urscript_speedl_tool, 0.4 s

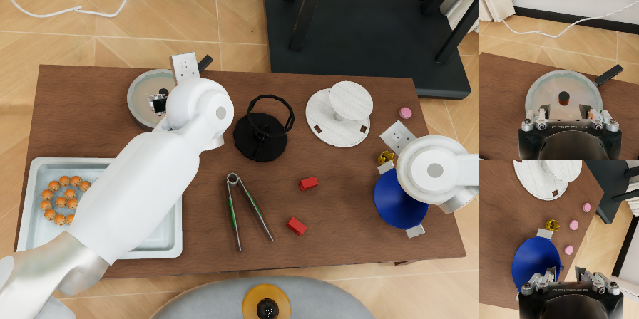R 501 681 313, 52 78 35, 61 -62 49, 32. L -26 757 484, -21 79 58, 94 0 33, 51. Camera 1068, 16 90 41, 98 -18 0

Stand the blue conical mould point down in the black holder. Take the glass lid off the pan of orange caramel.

speedl(in_tool([-0.012, -0.021, 0.008, 0.00, -0.11, -0.09]), a=5) # right
rq_move(174) # right
speedl(in_tool([0.001, 0.001, 0.001, 0.00, 0.00, 0.00]), a=5) # left
rq_move(129) # left
